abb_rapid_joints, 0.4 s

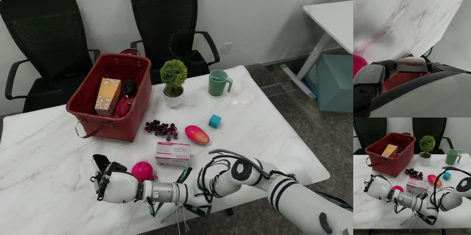R joints -126 82 -44 49 -92 -78 126, 487 285 119, 82 24 -53, 21 72 66, 51, tips 4 51 160, 2 128 168, -5 87 92, -23 87 84, -42 90 82. Camera 158 229 764, 49 -33 -81, -57 -82 -1
MoveAbsJ [-126.3,82.0,-44.1,48.8,-92.3,-77.7,126.4], vmax, fine, tool0;
g_MoveTo 51.4;
Set_thumb [3.5,51.1,160.1];
Set_index [1.6,127.8,167.5];
Set_middle [-5.3,87.0,91.6];
Set_ring [-23.1,87.1,84.1];
Set_little [-42.5,89.6,81.8];

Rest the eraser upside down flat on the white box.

MoveAbsJ [-130.9,75.2,-38.6,55.5,-89.5,-93.8,140.6], vmax, fine, tool0;
g_MoveTo 5.0;
Set_thumb [3.5,50.9,160.1];
